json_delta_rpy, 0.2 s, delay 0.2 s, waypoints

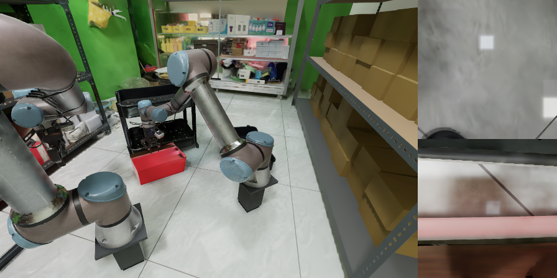R 525 72 142, -10 -1 -100, 2 -100 0, 42. L 360 476 321, 0 -1 -100, -100 0 0, 87. Camera -499 191 835, 76 -38 -53, -44 -90 0

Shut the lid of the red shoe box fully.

{"right": {"position": {"x": 1.1, "y": -0.6, "z": -6.2}, "rotation": {"roll": 0.0, "pitch": 0.1, "yaw": 0.0}}, "left": {"position": {"x": -0.1, "y": -0.1, "z": -0.1}, "rotation": {"roll": 0.1, "pitch": -0.1, "yaw": 0.1}, "grip": 1.00}}
